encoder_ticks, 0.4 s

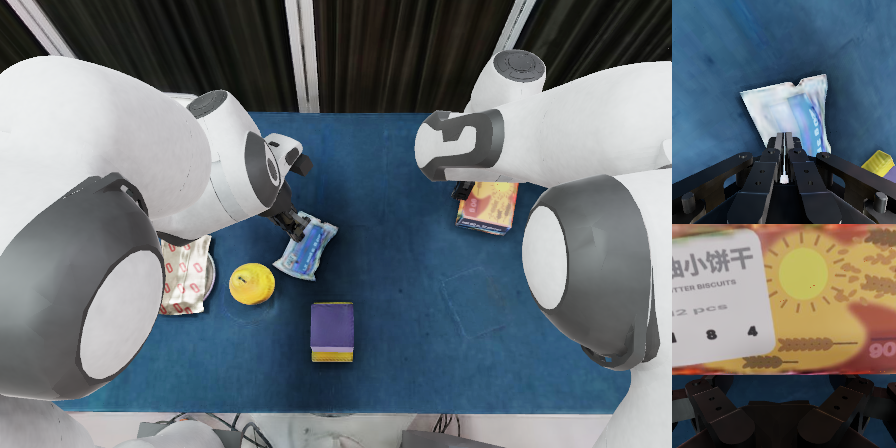R joints 11 30 -5 -122 4 152 58, 567 -198 20, 0 -1 -100, -98 19 0, 85. L joints -7 17 -5 -142 -36 146 5, 411 116 33, -19 -33 -93, -46 -81 38, 1. Camera 112 12 865, 36 3 -93, 9 -100 0
2173,2393,1989,658,2099,3777,2709,85,1971,2241,1994,436,1635,3705,2110,1

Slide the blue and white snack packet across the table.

2176,2385,1997,664,2102,3765,2715,45,1970,2225,1996,432,1644,3693,2105,41
